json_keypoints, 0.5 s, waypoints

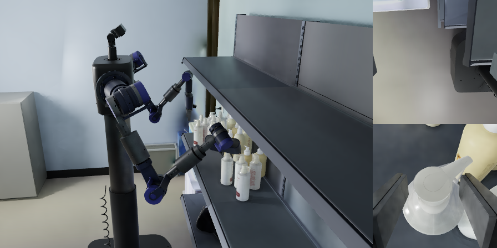R 494 -299 160, 35 62 -70, 87 -50 0, 40. L 408 470 97, -1 -1 -100, -3 -100 1, 90. Camera 85 -1766 870, 13 93 -34, 99 -14 0
{"right": {"points": [451.5, -374.3, 243.4, 467.7, -284.5, 159.8, 519.9, -314.3, 159.6]}, "left": {"points": [409.2, 471.0, 216.9, 405.6, 415.3, 97.3, 409.4, 524.9, 96.4]}}

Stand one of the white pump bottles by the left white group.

{"right": {"points": [451.1, -374.9, 243.0, 484.8, -294.8, 159.6, 502.1, -304.7, 159.5]}, "left": {"points": [409.2, 470.9, 216.8, 405.6, 415.1, 97.3, 409.4, 524.8, 96.4]}}
